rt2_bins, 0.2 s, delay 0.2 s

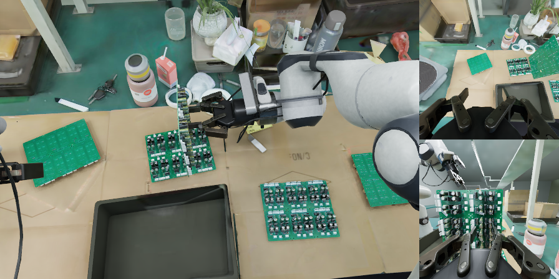R 555 26 225, -3 100 -5, 100 3 0, 48. L 347 362 381, 46 0 -89, 2 -100 1, 88. Camera 68 10 948, 50 -4 -87, -7 -100 0

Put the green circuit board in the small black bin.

0 128 128 128 128 128 127 232 128 128 128 128 128 128 0
